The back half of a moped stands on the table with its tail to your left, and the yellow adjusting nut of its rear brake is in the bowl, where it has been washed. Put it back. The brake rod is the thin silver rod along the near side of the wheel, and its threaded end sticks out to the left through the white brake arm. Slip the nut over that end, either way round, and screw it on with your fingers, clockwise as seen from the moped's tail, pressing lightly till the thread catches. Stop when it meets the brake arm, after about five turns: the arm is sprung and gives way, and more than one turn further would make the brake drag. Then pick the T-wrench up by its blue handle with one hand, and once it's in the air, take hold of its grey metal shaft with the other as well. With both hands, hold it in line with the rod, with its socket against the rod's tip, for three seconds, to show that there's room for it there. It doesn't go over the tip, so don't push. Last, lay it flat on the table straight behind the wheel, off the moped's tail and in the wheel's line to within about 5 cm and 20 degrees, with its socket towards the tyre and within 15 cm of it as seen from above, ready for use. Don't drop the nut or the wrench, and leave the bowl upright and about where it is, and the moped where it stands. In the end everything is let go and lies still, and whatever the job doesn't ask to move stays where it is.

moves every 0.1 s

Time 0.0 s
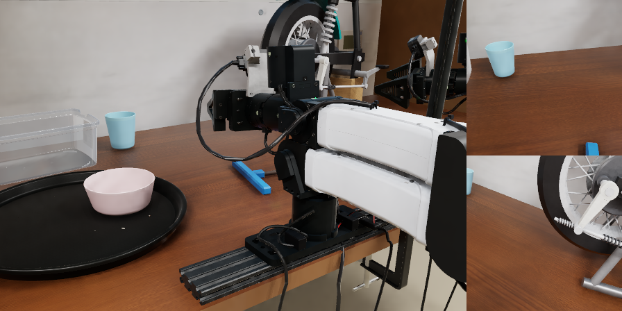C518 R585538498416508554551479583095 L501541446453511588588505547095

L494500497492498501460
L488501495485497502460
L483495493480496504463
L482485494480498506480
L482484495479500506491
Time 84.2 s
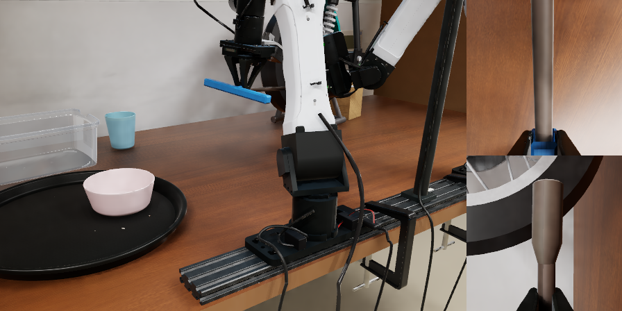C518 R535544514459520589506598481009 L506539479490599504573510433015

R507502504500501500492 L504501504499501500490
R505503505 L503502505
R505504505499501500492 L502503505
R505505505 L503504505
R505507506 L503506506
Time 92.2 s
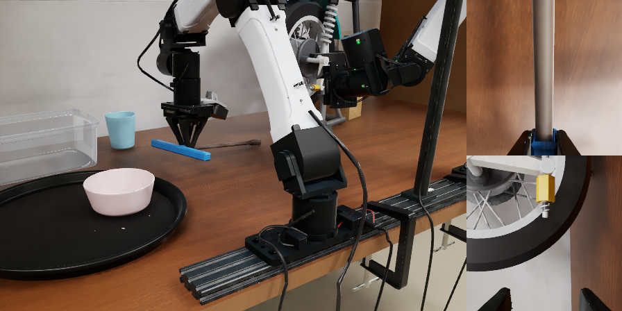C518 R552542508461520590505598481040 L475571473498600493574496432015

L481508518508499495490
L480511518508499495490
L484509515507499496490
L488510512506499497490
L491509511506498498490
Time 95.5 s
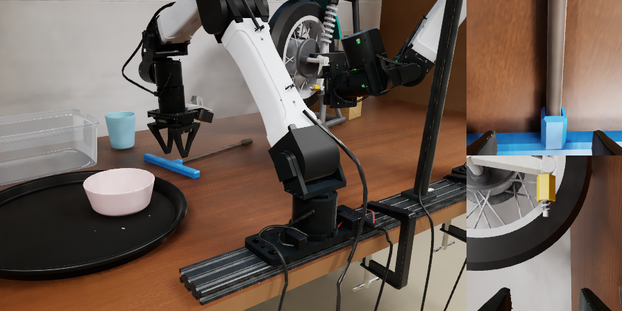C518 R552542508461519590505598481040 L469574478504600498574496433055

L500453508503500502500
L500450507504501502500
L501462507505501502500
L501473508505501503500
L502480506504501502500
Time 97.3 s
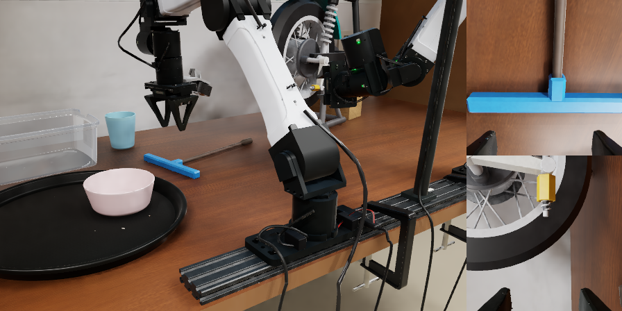C518 R552542508461519590505598481040 L468560480502600500575499433055

hold
hold
hold
hold
hold
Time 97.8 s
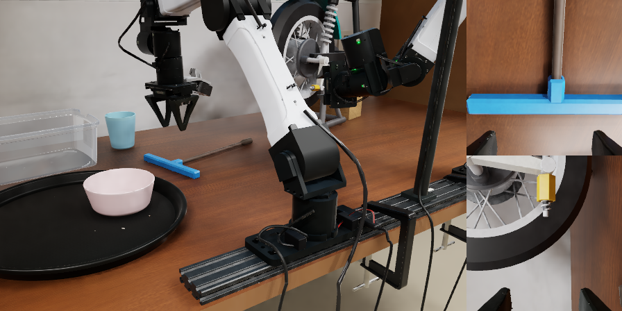C518 R552542508461519590505598481040 L468560480502600501575499433055

hold
hold
hold
hold
hold
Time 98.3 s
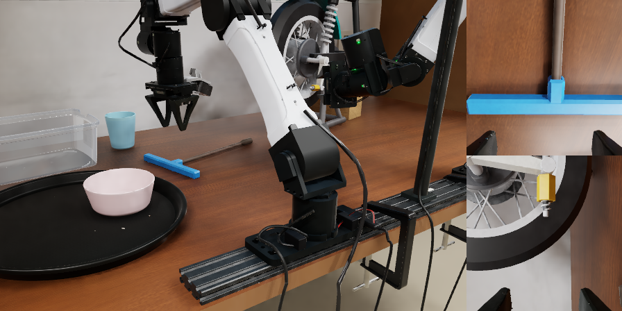C518 R552542508461519590505598481040 L468560480502600501575499433055

hold
hold
hold
hold
hold
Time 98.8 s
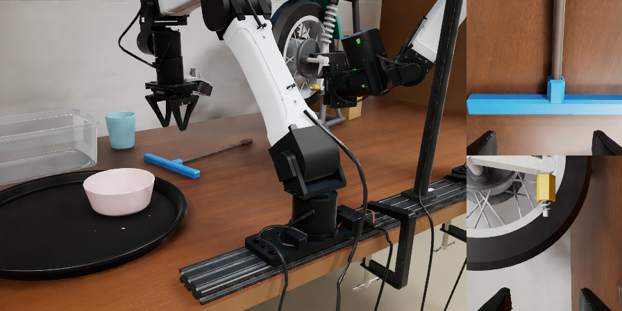C518 R552542508461519590505598481040 L468560480502600501575499433055

done
